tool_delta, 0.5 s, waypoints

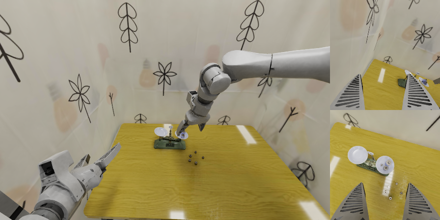R 125 461 516, -10 95 30, 96 1 28, 118. L -233 402 338, 0 34 94, 94 -33 12, 119. Base. Camera 643, 0 54 84, 100 0 0

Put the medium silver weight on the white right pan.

R494502498499499500502 L500500500500500500499 B500500500
